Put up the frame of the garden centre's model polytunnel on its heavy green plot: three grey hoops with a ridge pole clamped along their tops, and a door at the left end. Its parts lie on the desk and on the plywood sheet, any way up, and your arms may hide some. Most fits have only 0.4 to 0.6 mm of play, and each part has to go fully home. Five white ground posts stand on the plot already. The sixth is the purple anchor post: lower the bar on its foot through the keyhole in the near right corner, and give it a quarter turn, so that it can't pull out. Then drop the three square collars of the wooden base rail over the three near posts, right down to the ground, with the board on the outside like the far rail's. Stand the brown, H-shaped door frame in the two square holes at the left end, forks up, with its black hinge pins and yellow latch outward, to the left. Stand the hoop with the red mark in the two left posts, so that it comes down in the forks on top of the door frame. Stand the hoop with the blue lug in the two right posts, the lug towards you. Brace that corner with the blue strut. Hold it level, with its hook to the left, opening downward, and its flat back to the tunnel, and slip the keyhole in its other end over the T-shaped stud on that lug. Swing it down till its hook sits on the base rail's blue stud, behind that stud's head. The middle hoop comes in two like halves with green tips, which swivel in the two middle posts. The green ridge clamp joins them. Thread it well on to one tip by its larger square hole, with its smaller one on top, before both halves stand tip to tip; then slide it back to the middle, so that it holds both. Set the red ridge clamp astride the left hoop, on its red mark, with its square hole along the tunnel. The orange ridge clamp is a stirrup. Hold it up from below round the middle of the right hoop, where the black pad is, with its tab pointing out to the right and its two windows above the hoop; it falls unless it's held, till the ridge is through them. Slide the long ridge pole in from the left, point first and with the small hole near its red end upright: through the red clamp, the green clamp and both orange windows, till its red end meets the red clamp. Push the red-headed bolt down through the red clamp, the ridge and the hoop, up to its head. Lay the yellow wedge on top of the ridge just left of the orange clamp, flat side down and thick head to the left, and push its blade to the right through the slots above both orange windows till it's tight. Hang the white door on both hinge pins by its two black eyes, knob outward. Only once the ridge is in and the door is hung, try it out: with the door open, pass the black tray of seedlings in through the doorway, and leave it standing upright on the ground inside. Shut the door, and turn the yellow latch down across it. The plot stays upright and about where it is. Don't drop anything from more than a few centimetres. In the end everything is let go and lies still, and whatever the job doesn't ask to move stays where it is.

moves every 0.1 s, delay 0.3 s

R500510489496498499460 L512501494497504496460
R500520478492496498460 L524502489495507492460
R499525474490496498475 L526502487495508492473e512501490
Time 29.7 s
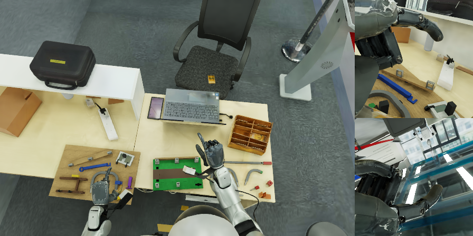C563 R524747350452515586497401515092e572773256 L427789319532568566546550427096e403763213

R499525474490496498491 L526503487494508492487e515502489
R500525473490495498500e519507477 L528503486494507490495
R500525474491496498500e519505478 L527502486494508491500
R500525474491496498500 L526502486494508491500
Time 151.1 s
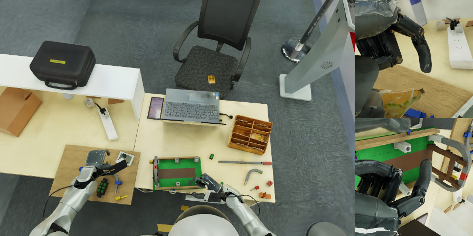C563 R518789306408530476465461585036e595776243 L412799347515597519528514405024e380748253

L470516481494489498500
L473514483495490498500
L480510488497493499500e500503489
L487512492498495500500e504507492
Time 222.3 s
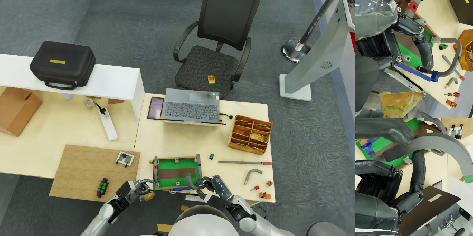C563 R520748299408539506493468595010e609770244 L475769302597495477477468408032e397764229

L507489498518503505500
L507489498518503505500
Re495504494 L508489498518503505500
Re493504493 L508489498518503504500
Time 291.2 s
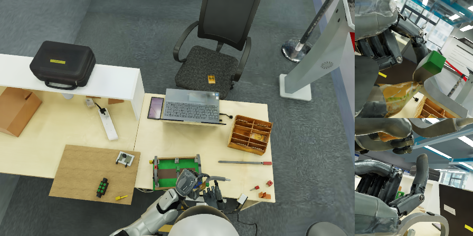C563 R543769307477423559500561579025e576775207 L534757310587539529497564424011e443773248

R502505497
R502502498
hold
hold
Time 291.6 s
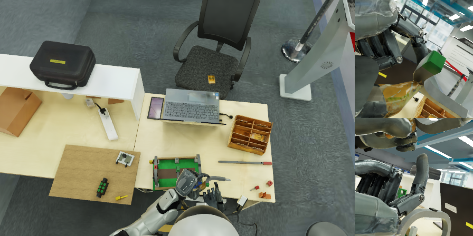C563 R544770306477423559500561579025e576775206 L534757310587539529497564424011e443773248

hold
R499507498500496495514 L495493507503503507493
R497514495498492489514 L489486513506505514493
R496517494497491485507 L484482518509504515493
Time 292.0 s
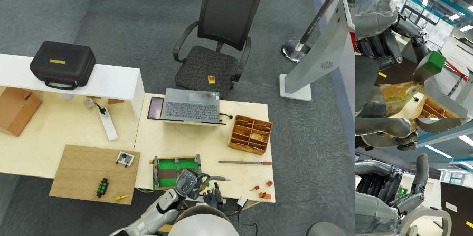C563 R544771305477423559501561579025e577775206 L534757310587539529497564424011e442773249

R495516494498492485500 L484484517509505516493
R495516494498492486500 L484488518508505516493
R495517494498491486500 L484489518509504515493
R496516495498491486500 L485493517509505516493
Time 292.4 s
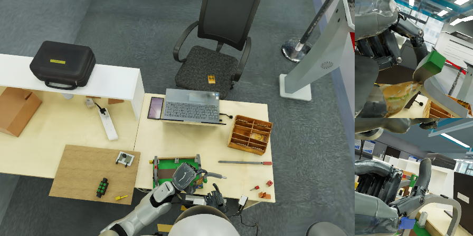C563 R543776303459430558503563578035e583774206 L530753314581553526479567429011e436772257

R496516495497492486500 L485495517508505516493
R496516495498492486500 L485498518508505516493
R495515495498491486500 L485500518509505516493
R497509497499495492500 L485503518508505516493
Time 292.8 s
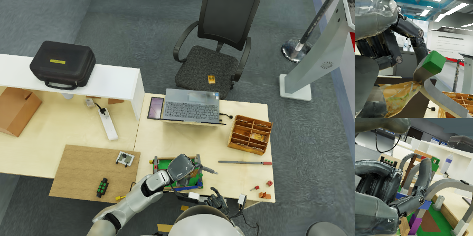C563 R541783301439442554506565576035e590774206 L524751321568568527458567438011e428767269

L485505518508505516493
L485507518509505516493
L485509518509505516493
L485512518508505516493
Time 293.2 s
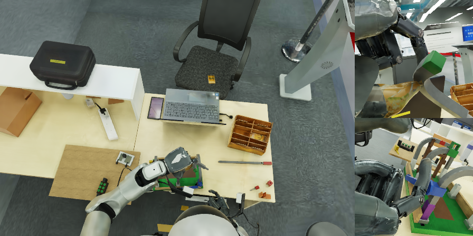C563 R539788299427453550509566575035e595773207 L518752327554579529438560449011e423760280

L485514518508505516493
L485516518508504517493
L485517518508504517493
L485520518508505516493
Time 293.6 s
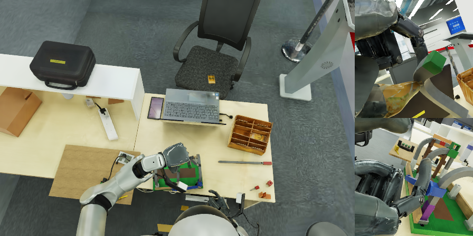C563 R539788299427453550509565575035e595773207 L513758333537586534422549461011e419752288

L485523518508505515493
L486525517507505515493e498480513
L489525515506504513493e500481513
L491516514506503510493
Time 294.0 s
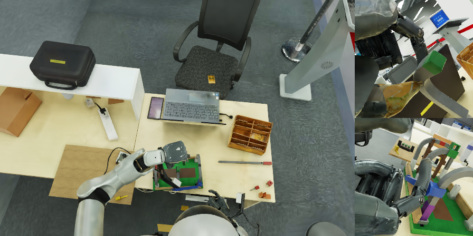C563 R539788299427453550509565575035e595773208 L507767339519589542409532472011e417745293

L494514509504502506493
L498514505502501504493
L498514503502501503493
L499512501502501502493
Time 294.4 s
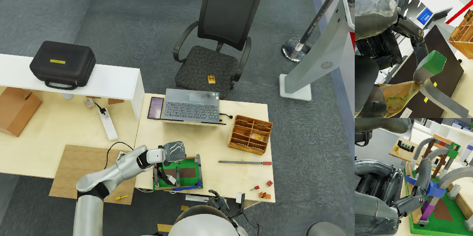C563 R539788299427453550509565575035e595773208 L502777344506588548404518479011e417740296

L499510501501501502493
L500508501
L500506501
L500506500500501501493
